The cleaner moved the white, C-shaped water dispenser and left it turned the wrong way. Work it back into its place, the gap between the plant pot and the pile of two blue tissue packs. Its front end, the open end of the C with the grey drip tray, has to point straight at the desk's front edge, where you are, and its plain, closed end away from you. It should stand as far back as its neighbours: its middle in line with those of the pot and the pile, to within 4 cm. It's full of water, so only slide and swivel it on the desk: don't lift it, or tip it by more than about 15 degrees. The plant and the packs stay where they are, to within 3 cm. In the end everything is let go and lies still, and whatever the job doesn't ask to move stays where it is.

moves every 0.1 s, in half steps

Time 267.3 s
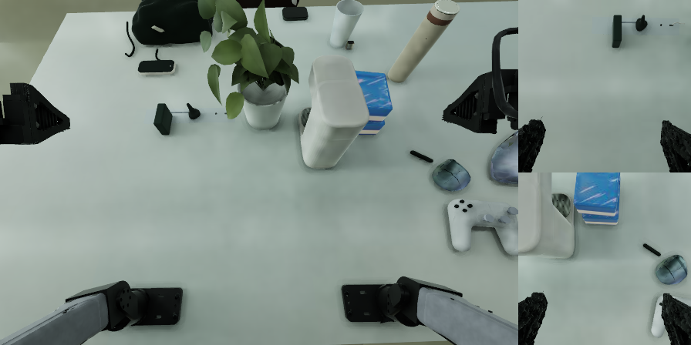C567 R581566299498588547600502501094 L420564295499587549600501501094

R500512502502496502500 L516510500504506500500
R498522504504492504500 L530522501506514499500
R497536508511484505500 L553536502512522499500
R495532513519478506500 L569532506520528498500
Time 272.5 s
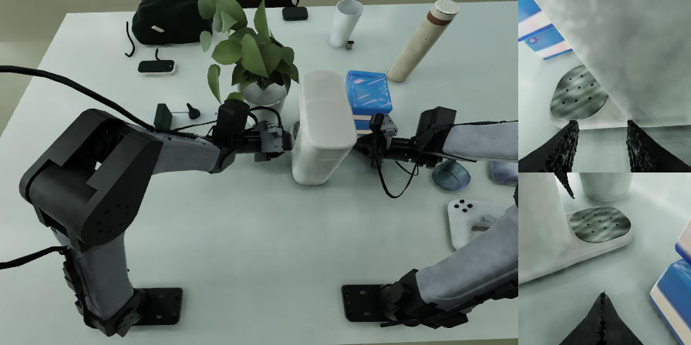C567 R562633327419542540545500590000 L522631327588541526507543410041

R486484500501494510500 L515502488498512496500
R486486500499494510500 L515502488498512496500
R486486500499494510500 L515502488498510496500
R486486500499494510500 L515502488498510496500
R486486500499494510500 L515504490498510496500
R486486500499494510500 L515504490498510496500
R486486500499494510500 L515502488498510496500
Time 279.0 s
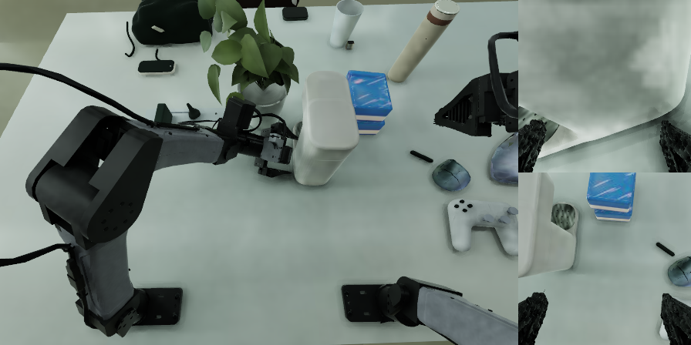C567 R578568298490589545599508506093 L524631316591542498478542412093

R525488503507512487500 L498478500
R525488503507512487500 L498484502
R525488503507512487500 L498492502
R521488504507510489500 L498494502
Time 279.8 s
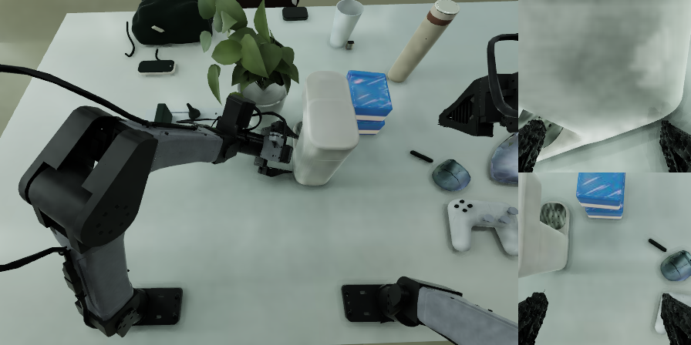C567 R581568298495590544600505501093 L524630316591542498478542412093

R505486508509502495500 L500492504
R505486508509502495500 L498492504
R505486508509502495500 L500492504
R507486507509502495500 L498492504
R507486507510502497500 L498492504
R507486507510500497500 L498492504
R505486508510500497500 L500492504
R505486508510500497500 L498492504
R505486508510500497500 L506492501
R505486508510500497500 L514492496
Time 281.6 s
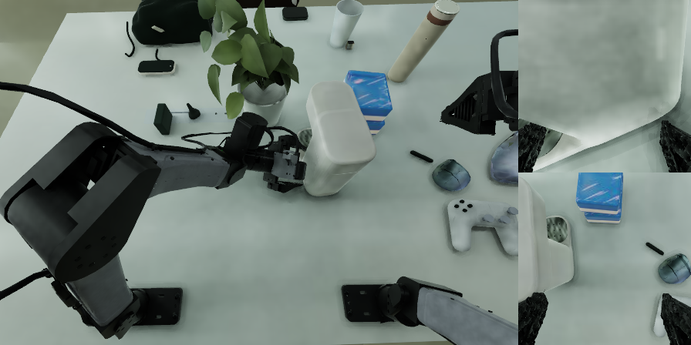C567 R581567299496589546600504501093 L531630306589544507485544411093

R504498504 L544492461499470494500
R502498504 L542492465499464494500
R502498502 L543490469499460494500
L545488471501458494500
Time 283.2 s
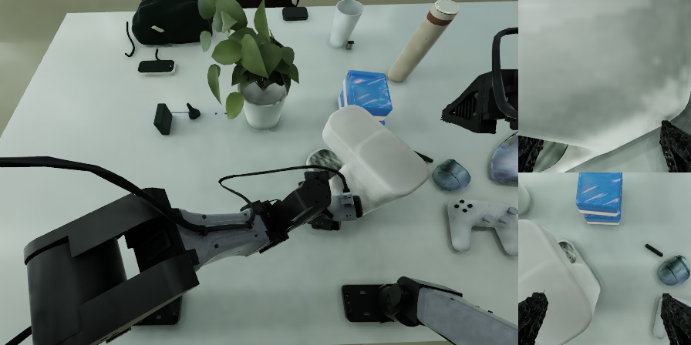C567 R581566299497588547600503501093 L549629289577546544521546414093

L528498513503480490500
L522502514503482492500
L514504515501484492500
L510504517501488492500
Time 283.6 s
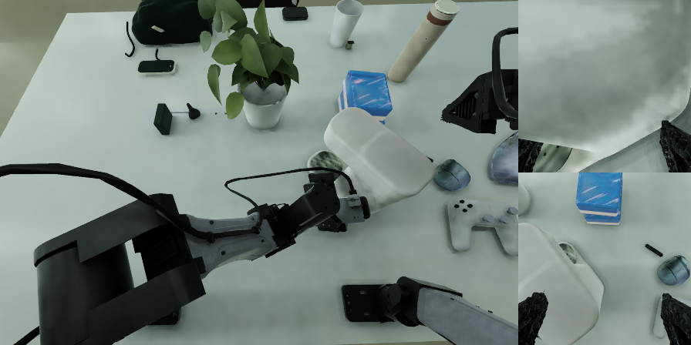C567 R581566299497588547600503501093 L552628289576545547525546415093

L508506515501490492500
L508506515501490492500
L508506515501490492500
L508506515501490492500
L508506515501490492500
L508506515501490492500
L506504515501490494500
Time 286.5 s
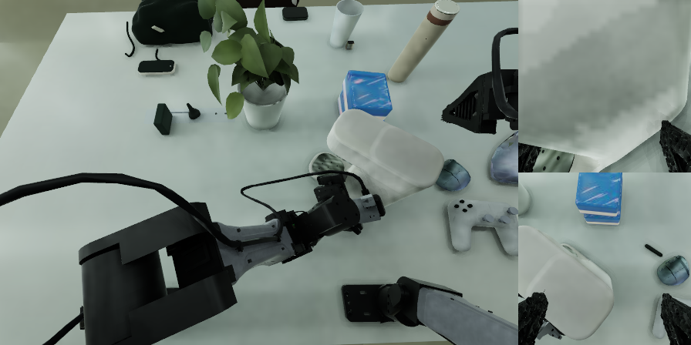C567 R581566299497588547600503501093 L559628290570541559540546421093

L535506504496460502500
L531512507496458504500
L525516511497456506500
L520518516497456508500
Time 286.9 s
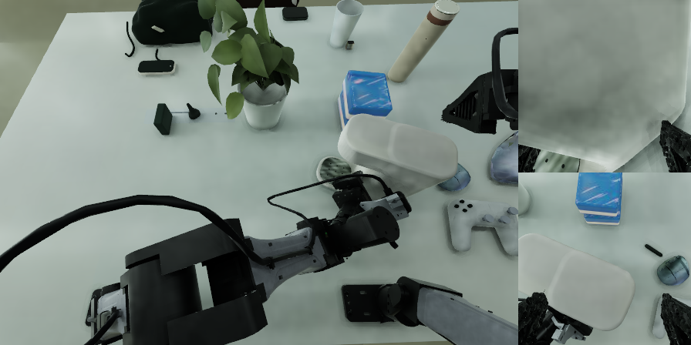C567 R581566299497588547600503501093 L568626291558539572556545430093

L514522521495456511500
L509526525495454513500
L499530524495460513500
L486532522496466515500
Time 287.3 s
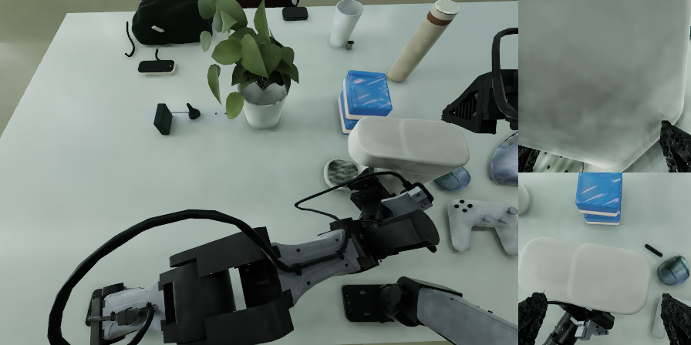C567 R581566299497588547600503501093 L576625295545538581569543442093

L461532492496476519500
L442530468496484519500
L420528453490504519500
L407520442484524518500
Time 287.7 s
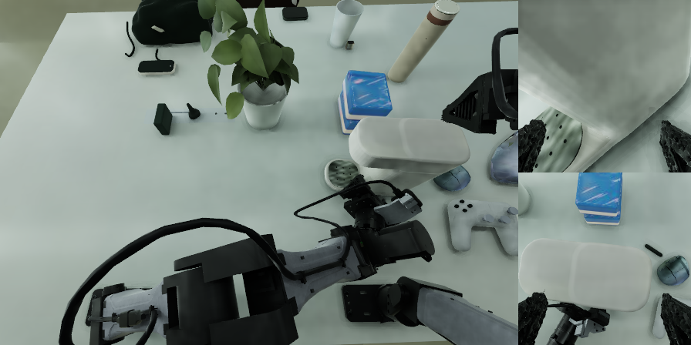C567 R581566299497588547600503501093 L569631291538542582570545444093

L406482450479538506500
L417474459476550501500
L423476478475556497500
L423480495475558495500
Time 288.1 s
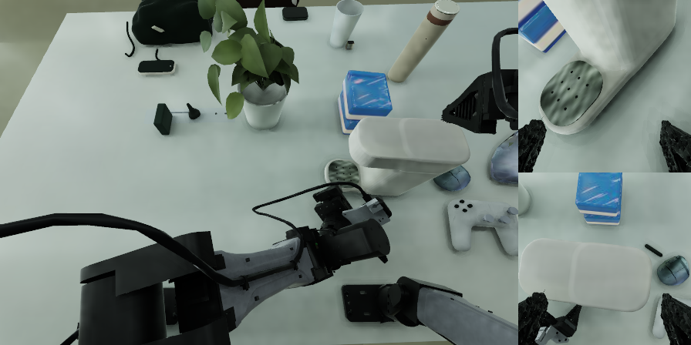C567 R581566299497588547600503501093 L553630286552552568558538427093

L426486506475560497500
L432488504475564495500
L438492507475568495500
L440498507475572495500
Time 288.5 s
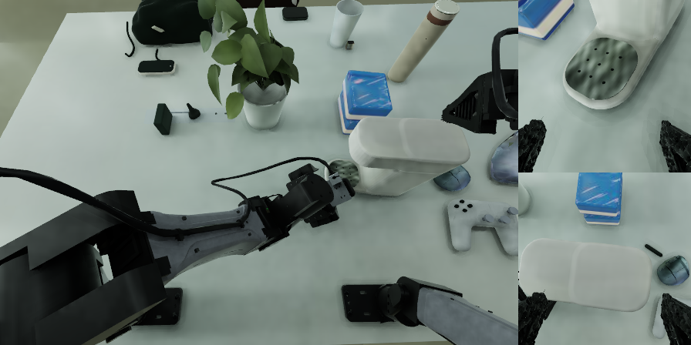C567 R581566299497588547600503501093 L541630295565558549542526413093

L447504510473574495500
L453508507473576497500
L470508483478562498500
L488512483478560498500
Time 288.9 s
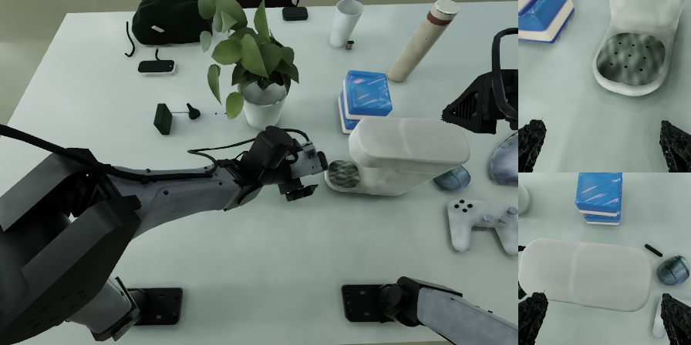C567 R581566299497588547600503501093 L534627305577557529523518404093

L492534481474556503500
L489548487473554507500
L478544482475540509500
L483536472475536507500
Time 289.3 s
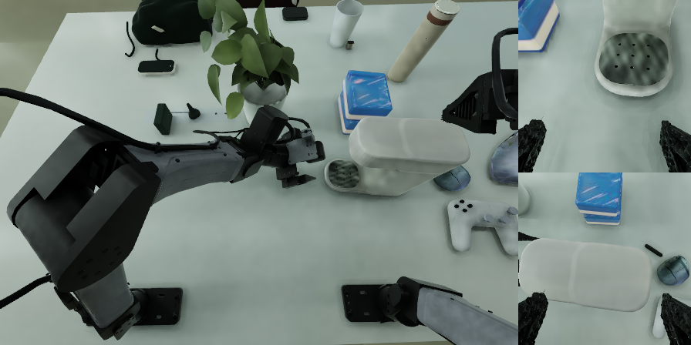C567 R581566299497588547600503501093 L535629310581557513506513401093

L494532462475534507500
L499532470476532505500
L493532473477528507500
L487532473477526507500
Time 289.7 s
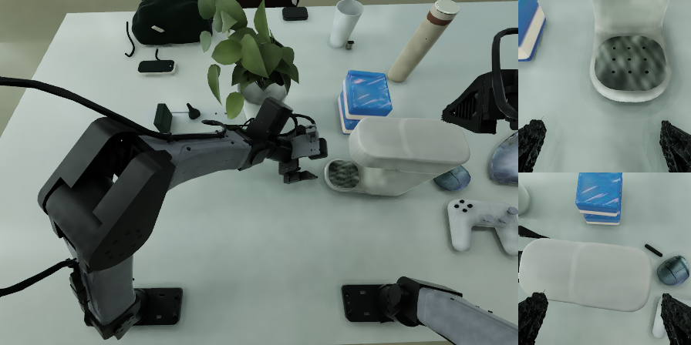C567 R581566299497588547600503501093 L538630312582557503496510401093

L487530473477524507500
L487530471477524507500
L487530469475522507500
L482528466477518507500
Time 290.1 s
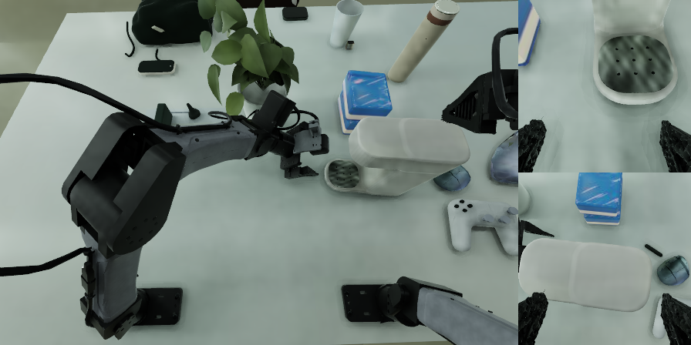C567 R581566299497588547600503501093 L539631314582558497491508401093

L480526462479516506500
L477524460478512504500
L480522464480512504500
L480520466480510504500
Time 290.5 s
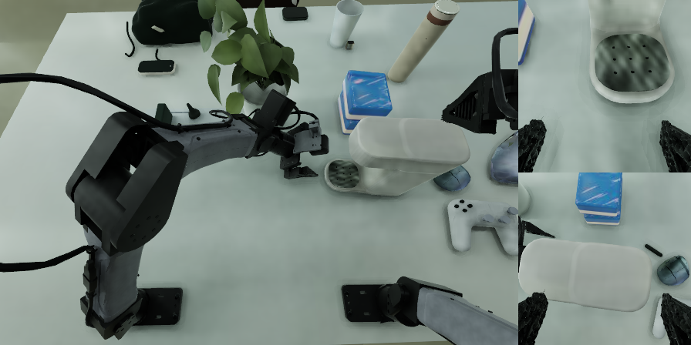C567 R581566299497588547600503501093 L539631313581558494488507401093

L480522466480510504500
L480520468482510504500
L480520468482510504500
L480520468482510504500
L480520468482510504500
L480520468480510504500
L481520470482508504500
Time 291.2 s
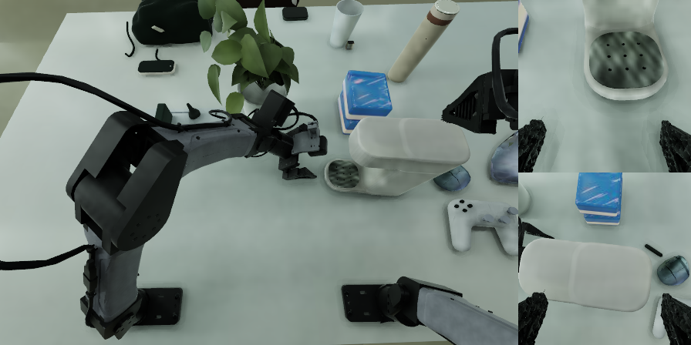C567 R581566299497588547600503501093 L538632312581558491486504401093

L485516475486506504500
L490512479488504503500
L490512479488504503500
L490512479490504503500
L490512481490504503500
L490512481490504503500
L490512481490504503500
L490512481491504505500
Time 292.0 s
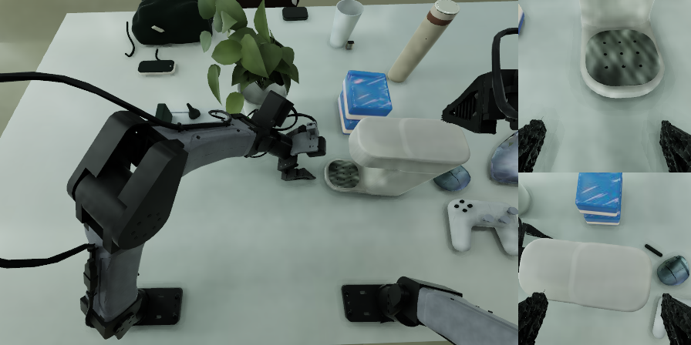C567 R581566299497588547600503501093 L538633311581558490485503401093

L490512481491504505500
L490512483490502503500
L492510485492502503500
L492508487492502503500
L492508487492502503500
L505514475492496503500
L518518464492490503500
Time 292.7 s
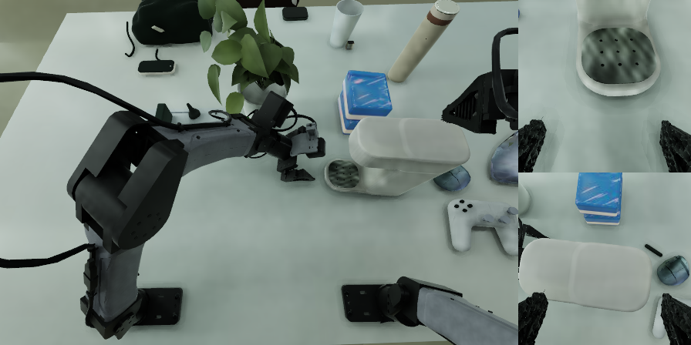C567 R581566299497588547600503501093 L537633311581558489485502401093

L530520460492488503500
L540514465494488503500
L544498479500490500500
L539498490500490500500
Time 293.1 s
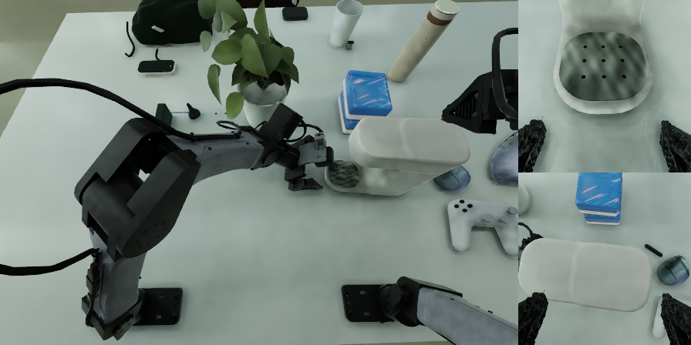C567 R581566299497588547600503501093 L543635305581558489488499401093

L534502496498490502500
L534504498498492502500
L528502499500494502500
L528500497
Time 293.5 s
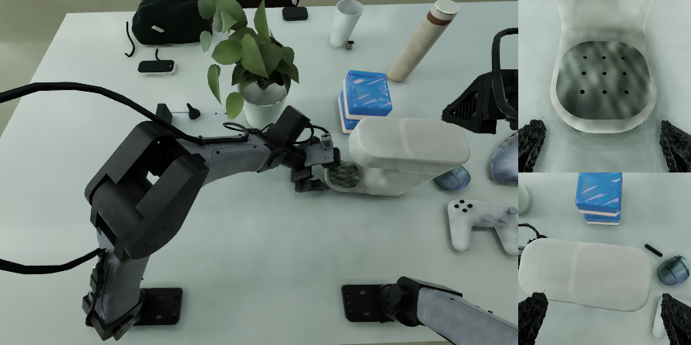C567 R581566299497588547600503501093 L546636305581558490489498401093

L526500497
L530500499
L530502497
L528502497
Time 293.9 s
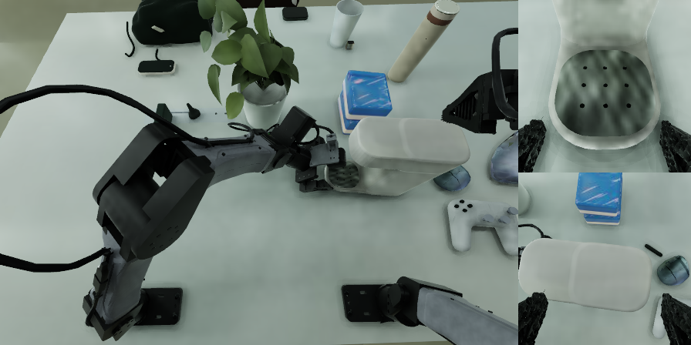C567 R581566299497588547600503501093 L549636305581558491489499401093

L528502497
L524500497
L518500498
L512502499
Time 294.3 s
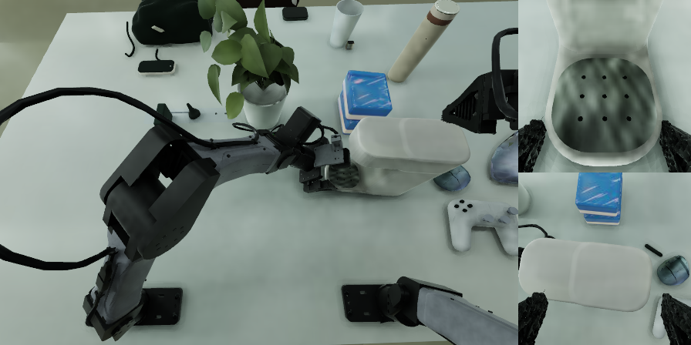C567 R581566299497588547600503501093 L551636305581558491489499401093

L510502499
L508502499
L508502499
L508502499
L508502499
L508502499
L508502499
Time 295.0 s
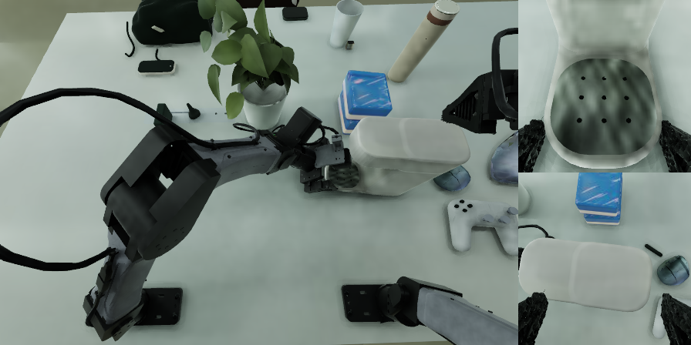C567 R581566299497588547600503501093 L552636305581558491490499400093

L506502499
hold
hold
hold
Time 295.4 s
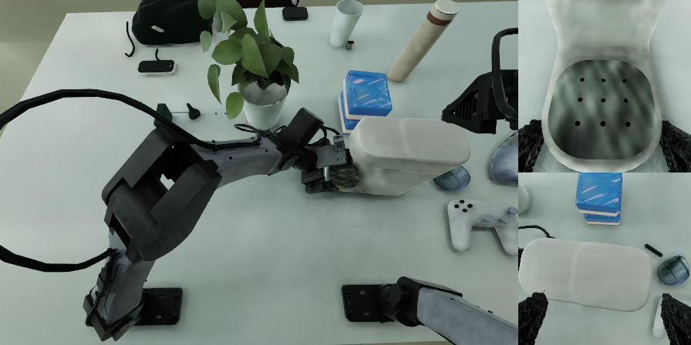C567 R581566299497588547600503501093 L552636304580559492491498400093

L502500502500500500460
L502500502500500500460
L502500502500500500460
L500500502500500500460
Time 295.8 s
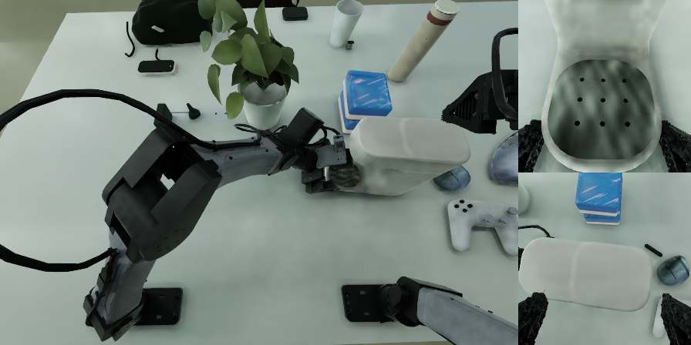C567 R581566299497588547600503501093 L552636304580559492491498400092

L500500502500500500460
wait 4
L492498501
L482496502
L464498506
L450498506
L426498508
L401500513
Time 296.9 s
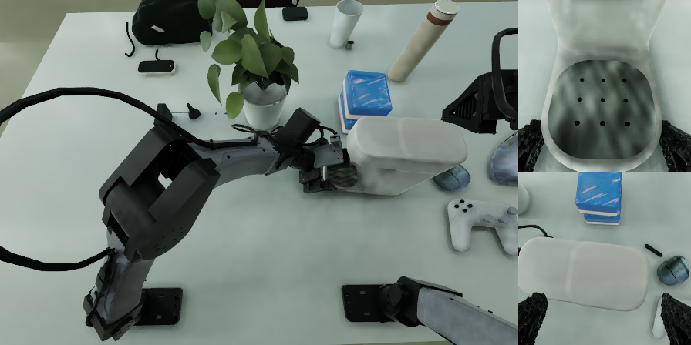C567 R581566299497588547600503501093 L551636305581558492491499400092

L384500511500494504490
L380500507500490504490
L385500495500480504490
L392500484500474504490
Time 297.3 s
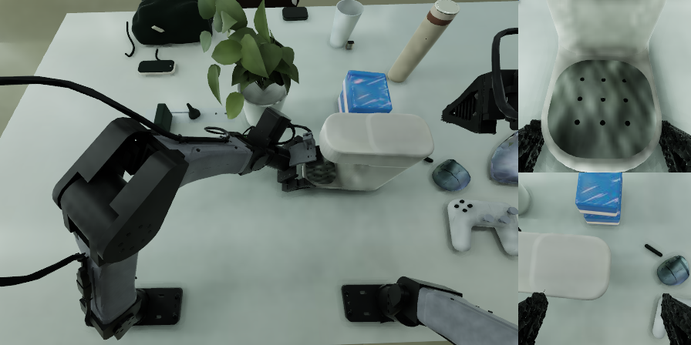C567 R581566299497588547600503501093 L535636306582557496497498400092

L401500475501466506490
L410498470501458506490
L424498470498452504490
L434498471500448504490
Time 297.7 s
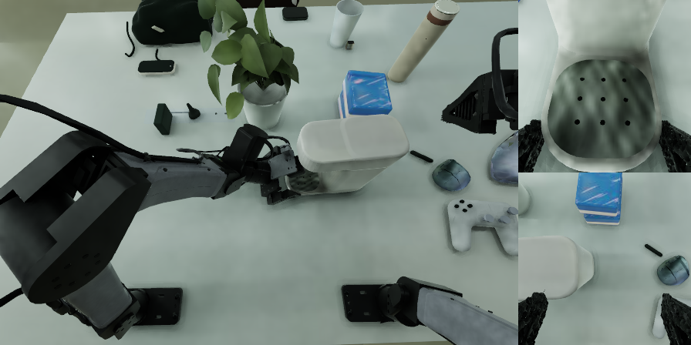C567 R581566299497588547600503501093 L524636300582557509513498401092

L451498473500446504490
L457498473500442504490
L463498476501442506490
L465498478499440506490
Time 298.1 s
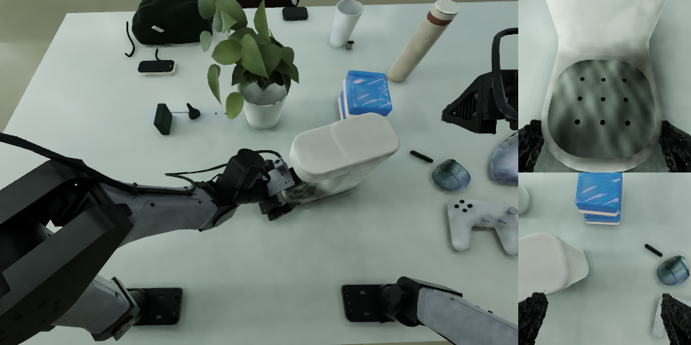C567 R581566299497588547600503501093 L522636294578557524531498405092

L468498483501438506490
L468498485501436506490
L471500491501432506490
L472500497501432506490
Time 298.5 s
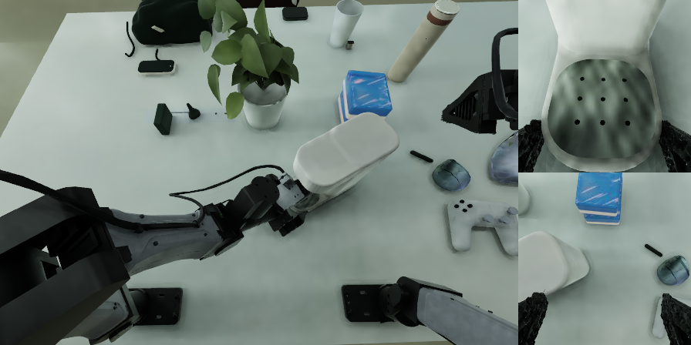C567 R581566299497588547600503501093 L525636287570558541552498415092

L472500503501430506490
L471500507501430506490
L477498513503430506490
L480500518503428506490
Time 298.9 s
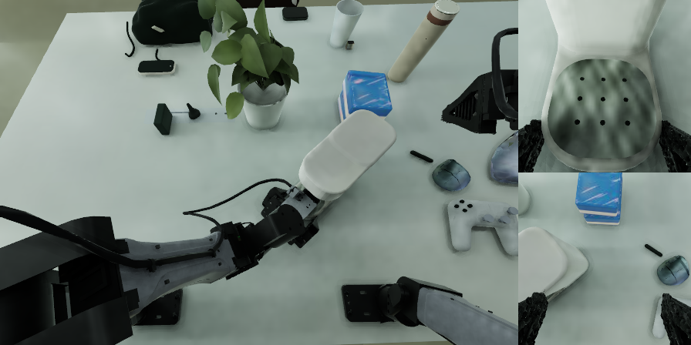C567 R581566299497588547600503501094 L527636283560559554568498427092

L485500526503428506490
L483500532505428506490
L484500538505428506490
L482498540505428508490
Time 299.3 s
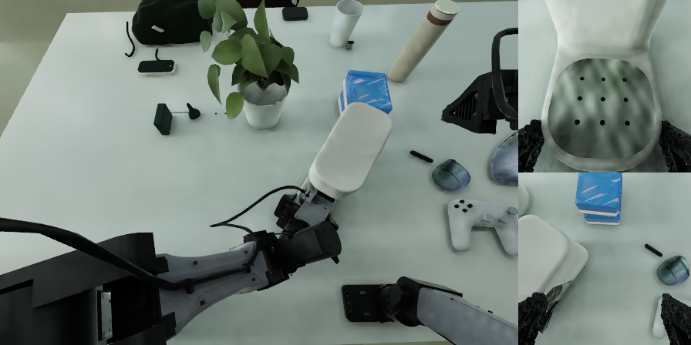C567 R581566299497588547600503501094 L535636283542560568586498448092

L483498542505430508490
L480498540505434508490
L467498532507446507490
L463498530507452507490
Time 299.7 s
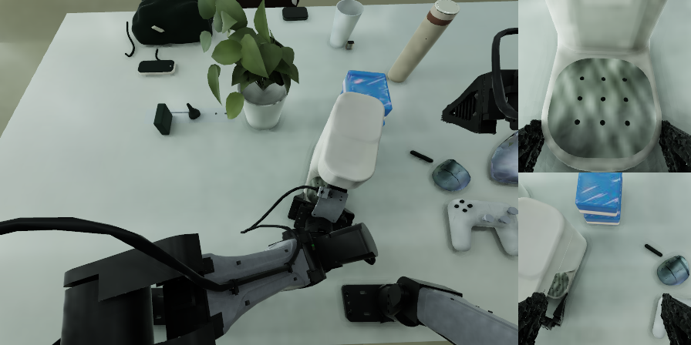C567 R581566299497588547600503501094 L540636286526560575595498469092

L461498529507458509490
L465498530507460509490
L465498528507462509490
L462498522507468509490
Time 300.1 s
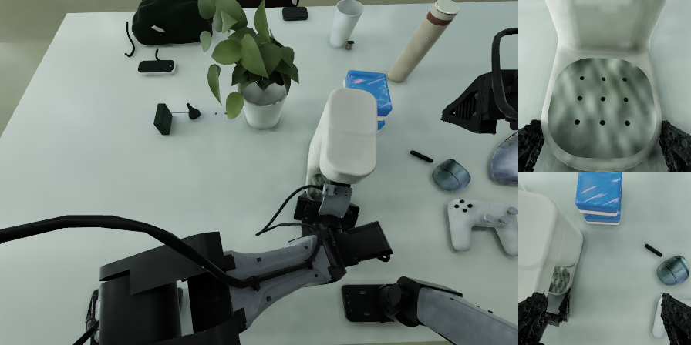C567 R581566299497588547600503501094 L542636289516561578598498482092

L462498522507470509490
L464498522507472509490
L466496524507472511490
L464496520507476511490
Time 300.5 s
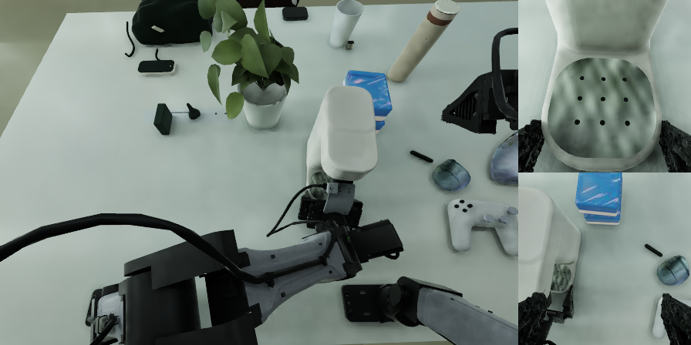C567 R581566299497588547600503501094 L543636290510561579599498489092

L460498517507482511490
L457498515507486511490
L459496515507486509490
L459496515507488509490
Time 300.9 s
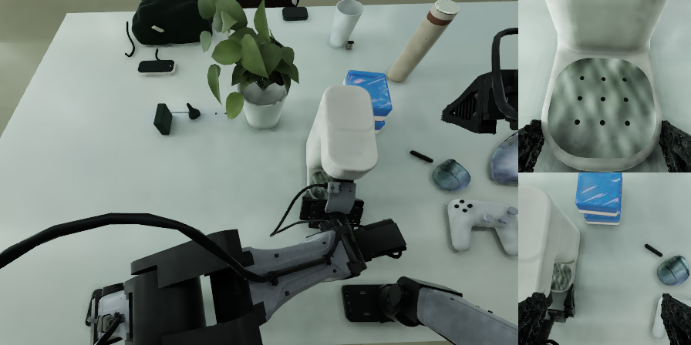C567 R581566299497588547600503501094 L544636290508561579600497492092

L459496515507488509490
L459496515507488511490
L459496515507488511490
L459496515507488511490
L459496515507488511490
L459496515507488511490
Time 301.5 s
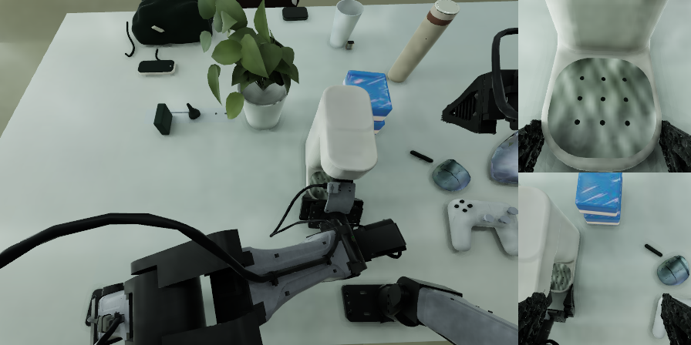C567 R581566299497588547600503501094 L543636290507561579600498493092

L461496512507488509490
L467496514507490509490
L473496511507494509490
L477496511507496509490
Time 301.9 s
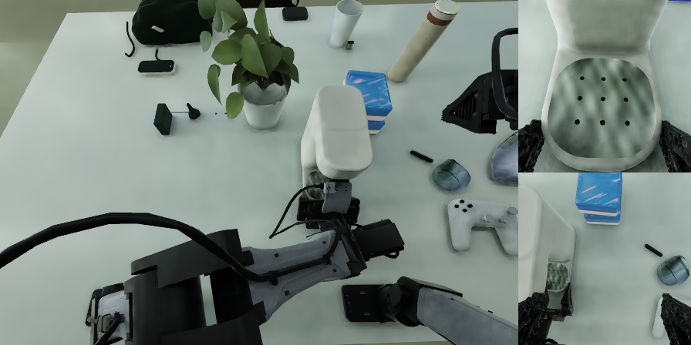C567 R581566299497588547600503501094 L541636291504560580600498496092

L479496510507498509490
L481496510507498509490
L481496510505498509490
L481496510507498509490
L481496510507498509490
L481496510505498509490
L481496510507498509490
L481496510507498509490
L481496510507498509490
L481496510507498509490
L480496516507498509490
L482496520505498508490
L483496528505498508490
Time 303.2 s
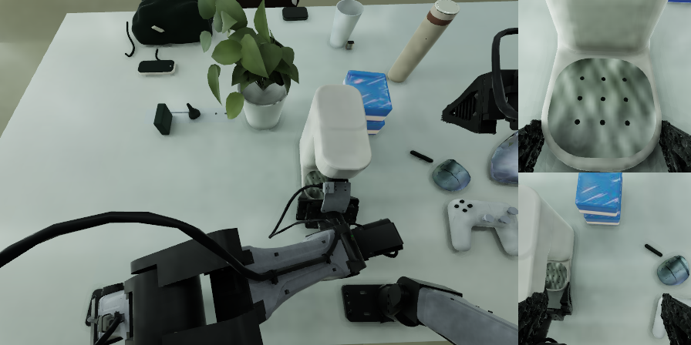C567 R581566299497588547600503501094 L540636291503560580600498497092

L486496536505496508490
L491496543505498508490
L495494549505498508490
L502494556503500506490
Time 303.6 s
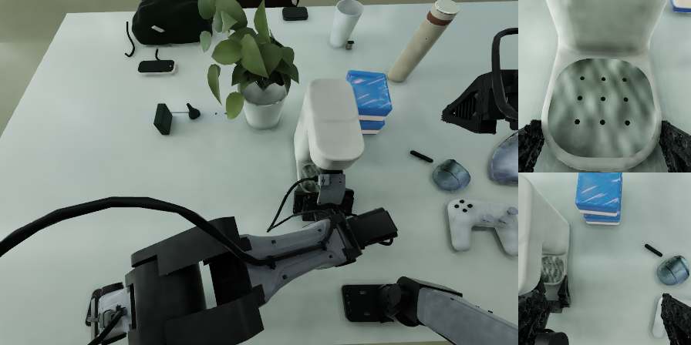C567 R581566299497588547600503501094 L538636297499559581600499502092

L507494564503502506490
L509494565503504506490
L513496565500506504490
L517496564500508504490
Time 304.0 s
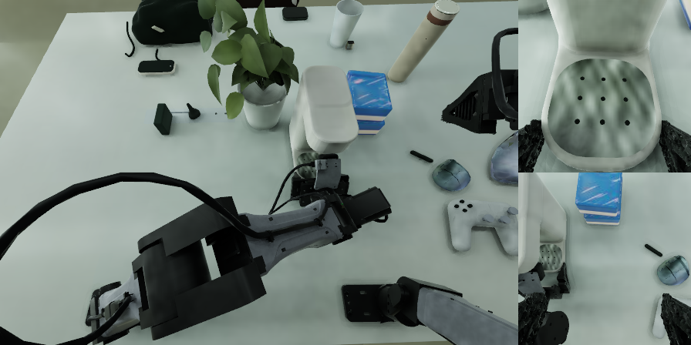C567 R581566299497588547600503501094 L536636306495558581600501505092

L521496564498508502490
L525498564498510502490
L527498561498512500490
L527498561498512500490
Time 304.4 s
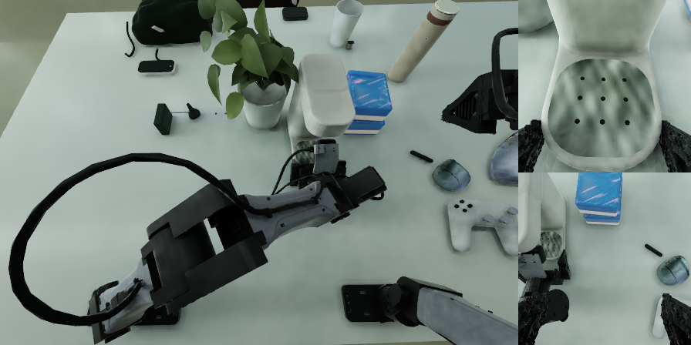C567 R581566299497588547600503501094 L536636316493557582600503507092

L529498561498512498490
L531498563498514498490
L531498563498514498490
L531498561496514496490
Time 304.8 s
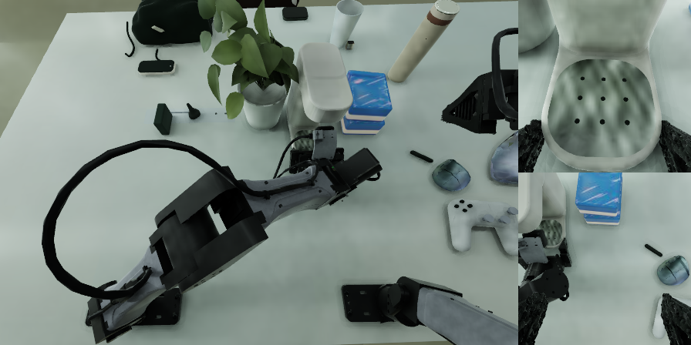C567 R581566299497588547600503501094 L536636325492557582600503508092

L533498559496514496490
L531498543496516496490
L530500535496516498490
L531500529496516498490
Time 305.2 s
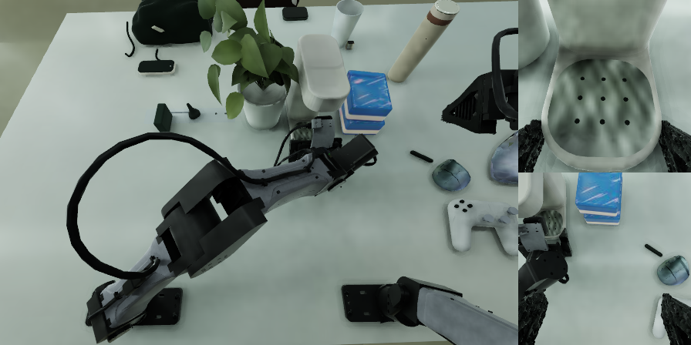C567 R581566299497588547600503501094 L536636332491557582600504508092

L535500528496516496490
L533500526496516496490
L531500523496516496490
L530500521496516496490
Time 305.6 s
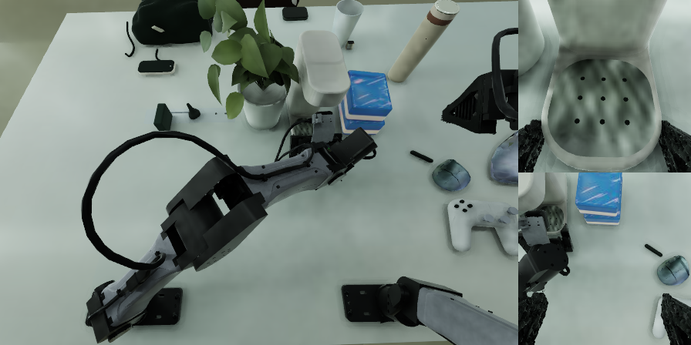C567 R581566299497588547600503501094 L537636335491557582600504508092

L531500523496516496490
L531500525495516494490
L530500521495516494490
L530500513495514494490
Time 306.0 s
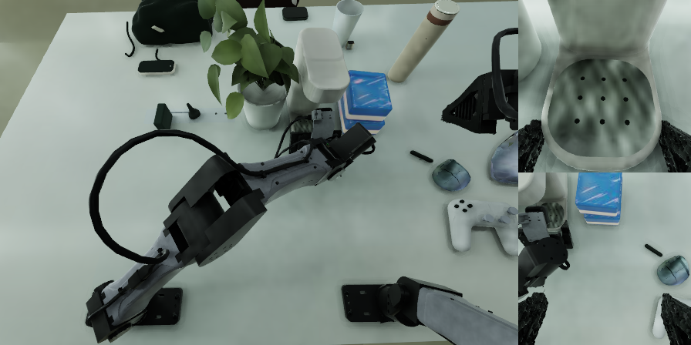C567 R581566299497588547600503501094 L537636337491557582600504508092

L531500509495514494490
L531500507495514494490
L531500505496514496490
L531500505496514496490
